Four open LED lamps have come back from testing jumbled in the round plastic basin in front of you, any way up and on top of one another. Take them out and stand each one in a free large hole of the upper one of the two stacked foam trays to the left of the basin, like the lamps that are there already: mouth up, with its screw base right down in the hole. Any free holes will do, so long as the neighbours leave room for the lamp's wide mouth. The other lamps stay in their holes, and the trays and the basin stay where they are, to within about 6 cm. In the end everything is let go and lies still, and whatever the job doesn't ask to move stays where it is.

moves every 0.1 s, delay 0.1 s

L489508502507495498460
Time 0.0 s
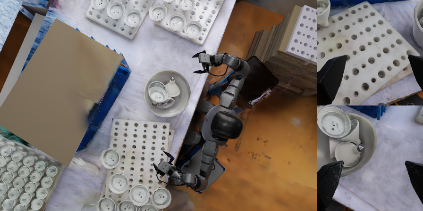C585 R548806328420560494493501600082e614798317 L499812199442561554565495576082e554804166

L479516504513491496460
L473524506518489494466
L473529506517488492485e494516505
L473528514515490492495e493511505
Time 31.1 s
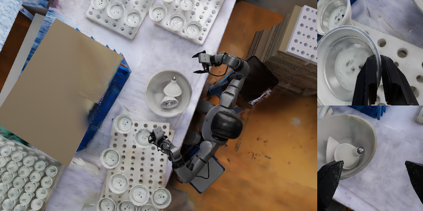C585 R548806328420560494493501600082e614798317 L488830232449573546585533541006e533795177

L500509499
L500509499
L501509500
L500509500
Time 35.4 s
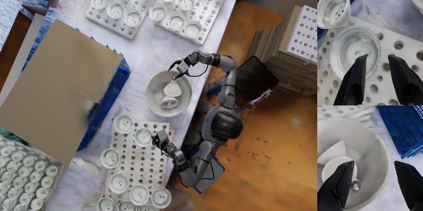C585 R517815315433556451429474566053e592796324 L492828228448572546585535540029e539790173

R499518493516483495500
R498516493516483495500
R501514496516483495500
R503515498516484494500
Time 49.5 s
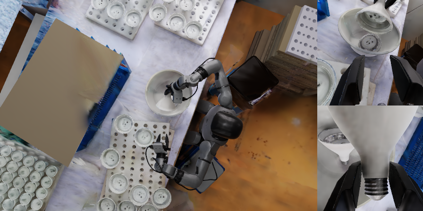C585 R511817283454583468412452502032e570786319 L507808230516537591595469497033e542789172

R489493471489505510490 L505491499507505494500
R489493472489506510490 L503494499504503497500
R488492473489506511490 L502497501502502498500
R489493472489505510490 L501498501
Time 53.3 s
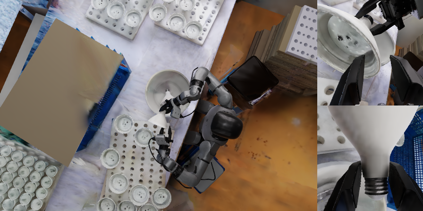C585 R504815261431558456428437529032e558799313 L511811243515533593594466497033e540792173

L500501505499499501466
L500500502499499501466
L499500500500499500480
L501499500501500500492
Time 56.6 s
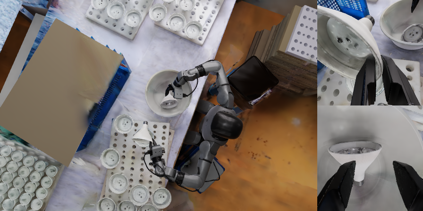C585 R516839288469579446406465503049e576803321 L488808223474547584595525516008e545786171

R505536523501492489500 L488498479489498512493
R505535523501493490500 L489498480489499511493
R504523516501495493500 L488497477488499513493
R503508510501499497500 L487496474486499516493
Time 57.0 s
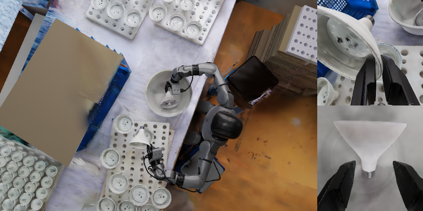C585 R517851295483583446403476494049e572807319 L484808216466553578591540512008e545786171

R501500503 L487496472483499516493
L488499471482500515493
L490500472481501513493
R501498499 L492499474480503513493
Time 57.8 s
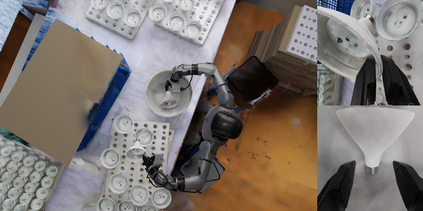C585 R517851296484583446403477493049e571808319 L478808199453570553574564481008e545786171

L498506475478504506493
L499507476478505505493
L500509477478506502493
L502511476477506500493
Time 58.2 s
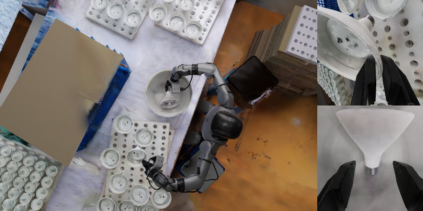C585 R517851296484583446403477493049e571808319 L477810192452579537568561459008e543787172

L503514476477507498493
L504514474477506497493
L504516475478506497493
L505519475478506497493
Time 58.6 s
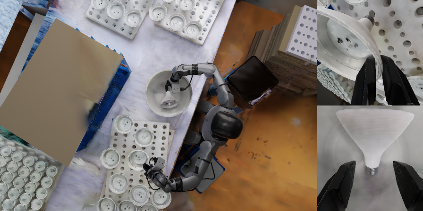C585 R517851296484583446403477493049e571808319 L478814184456587520564546439008e541788173

L504523482484504497493
L503524490491502498493
L502522495496501499493
L501516497
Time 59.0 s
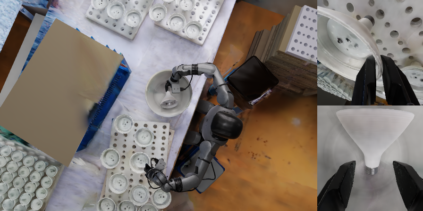C585 R517851296484583446403477493049e571808319 L480821180459591509562535430008e541789172

L500513498
L500511497499499500493
L500509497
L500509496498499499493
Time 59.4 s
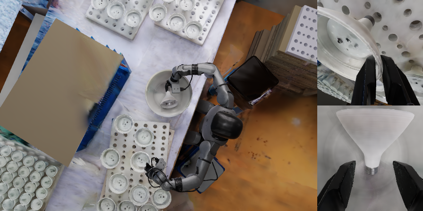C585 R517851296484583446403477493049e571808319 L479825180459591510561535429008e543789172

L500509496
L500509496
L501507497
L500503497
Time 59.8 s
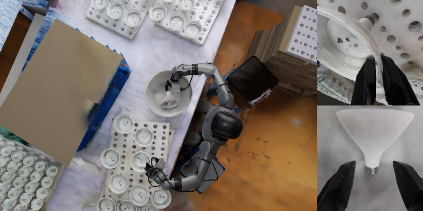C585 R517851296484583446403477493049e571808319 L479828180459591509561534429008e543789172

L500501497
L500500497
L501501497
L500501497
L500501497
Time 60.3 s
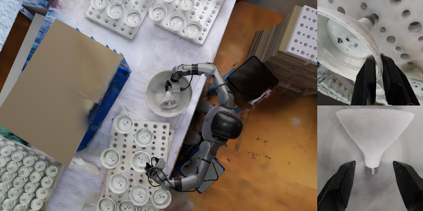C585 R517851296484583446403477493049e571808319 L480828179459591508562534429008e543789172

hold
hold
hold
hold
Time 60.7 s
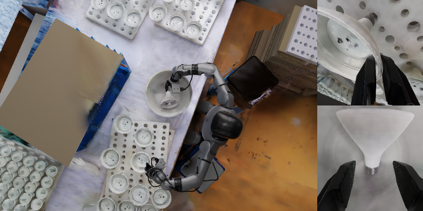C585 R517851296484583446403477493049e571808319 L480828179459591508562534429008e543789172

L501502499500500501493
L501505498
L502507497499500502493
L501506499
L501506498
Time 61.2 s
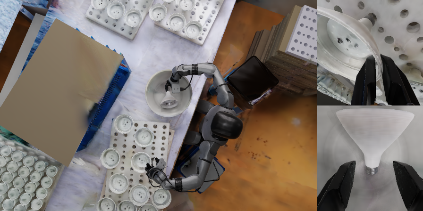C585 R517851296484583446403477493049e571808319 L480830178458590507561534429008e544788171

L500507500
L500508499
L500508499
L500507499
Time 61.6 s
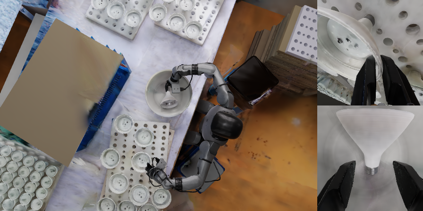C585 R517851296484583446403477493049e571808319 L480832178457590508561535429008e544788171

L500508499
L500508500
L500509500
L501510500
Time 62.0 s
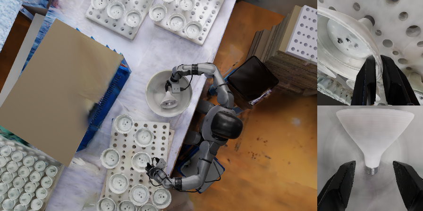C585 R517851296484583446403477493049e571808319 L480835178456590508561536429008e544788171

L502509499
L501509499
L500509499
L500510499
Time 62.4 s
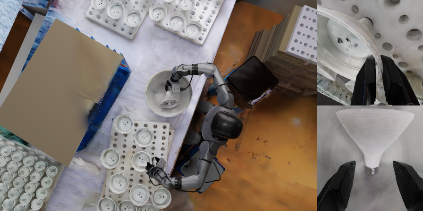C585 R517851296484583446403477493049e571808319 L480837178457590508561535429008e544789171

L499510499
L499509499
L500506499
L501504499
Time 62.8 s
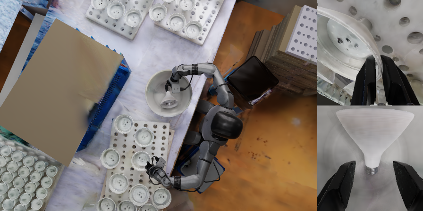C585 R517851296484583446403477493049e571808319 L479839179457590508560536429008e544790171

L501504499
L501504499
L501504499
L501504499
L501504499
L501503499
R499510501504502500500 L501503499500500499523
R497520503508504500500 L501504499500499499523
R497529503510505499500 L501503500500500499516
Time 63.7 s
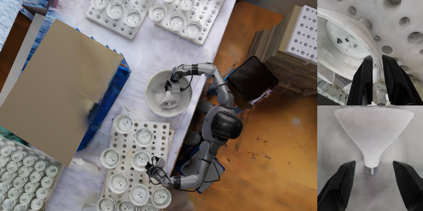C585 R516853296482585450403476495049e571808319 L479840178457590508561535429027e544790171

R497533501510505498500
R498529498507504499500 L504489500
R498522498504502499500 L506480499
R499516496 L507476500
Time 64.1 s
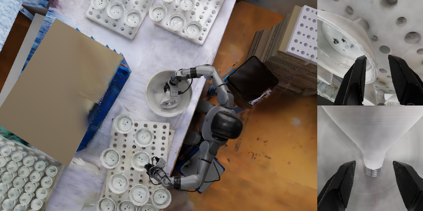C585 R515862295480588458403477498049e570811317 L481838177458590506562534429029e544789171

R499511498 L504484503
R500509499 L504487503
R501509499 L503487502
R501508498 L503486501
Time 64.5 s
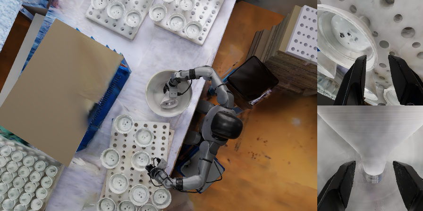C585 R514865294480588458403477498049e569812316 L482833177458590507561534429029e546786171

R501507498 L503488502
R501507498 L503489501
R501507497 L502489501
R501507497 L502490501
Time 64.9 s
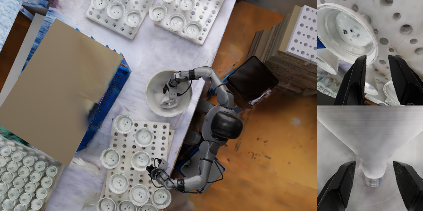C585 R514866294480588458403477498049e568813315 L483830177458590507561534429029e547784171

R501507498 L502490501
R502506499501500499460 L501493500
R502504500501500499460 L500495501
R502503499500500499463 L500497501
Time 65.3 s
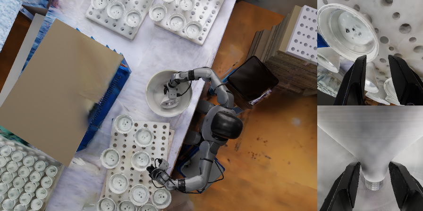C585 R514867294480589458403477498032e568814315 L484828177458590507561534429029e548783171

R503503499500499499468 L500497501
R503503500500499499468 L499498500
R503503500500499499468 L499498501
R502503500 L499498500
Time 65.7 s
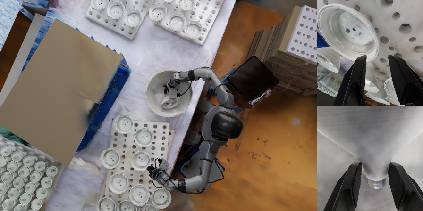C585 R514867294480589458403477498032e568814315 L484828177458590508561535429029e548783171

R502503500
R501502499
R501502499
R501502499
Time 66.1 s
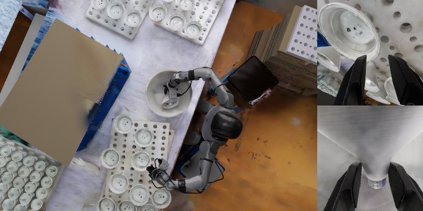C585 R514867293480588458403477497032e568813315 L484827177457590508561535429029e548782171

R501502499
R501502499
R501502499
R501493499 L505494514503505500505
R501483499 L510488527506510501505
R501477500 L513485533507512501500
R496465498 L514486535508513500500
R495457497499500503490 L514486536508513500500
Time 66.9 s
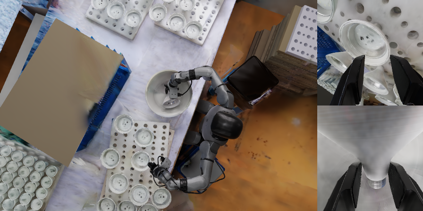C585 R516862294483590459402480497032e569810317 L487823186458589519552541425033e550780172

R495454497499500503490 L514485535508513500500
R495453494497501502490 L514484534508513500500
R494453492495501501490 L514485534508513500500
R494452490494501501490 L514484534508513501500
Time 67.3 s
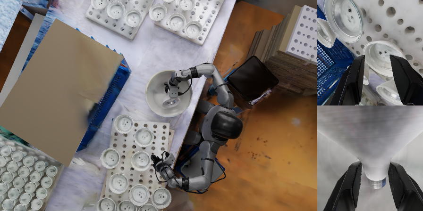C585 R515848293483589458402480498032e569805319 L491817198461586534540549422033e551779172

R495466493496501501490 L510490523505509500500
R493471486492501500490 L510489524505510500500
R491470478487502499490 L512487530507512500500
R489468475485502500490 L514485533508513501500
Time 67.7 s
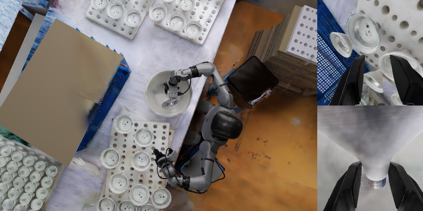C585 R514839289485586451402483500032e567801318 L494813208465582545530555422033e551780172

R489472475485503499490 L515484534508513501500
R488476472484503499490 L515483536508513501500
R488478473484503499490 L514484535508513500500
R489478474484503499490 L514483534508513500500
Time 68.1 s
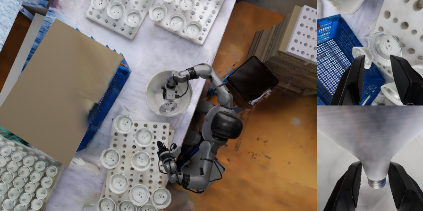C585 R511833279487577437401488505032e563802316 L498807220472577558516563424033e548783172

R488478473484503499490 L515483535509513500500
R488478474485503499490 L514484532508512501500
R488478474484503499490 L509491519504507500500
R488478474484503499490 L504498508501503499500
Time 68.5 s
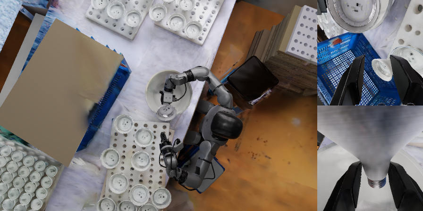C585 R508828271488566425401493510032e559803313 L502802231480571568505570429033e543787172

R489478475485502499490 L502501501
R492483485490502500490
R493484487491502501490
R493485488492502501490
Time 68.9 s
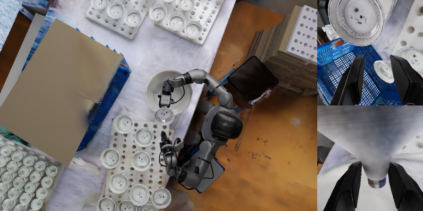C585 R506825264488556418401498513032e557804310 L503802231481571568506570429033e542788173

R493486486492501501490
R494487489493501501490
R495486491493501501490
R495486491494501501490
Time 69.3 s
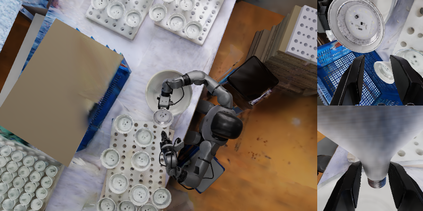C585 R504823260488550414401501514032e555805309 L503802231481571568505570429033e542788173

R495487491494501501490
R495488491494501502490
R496488493495500502490
R497489496497500502490
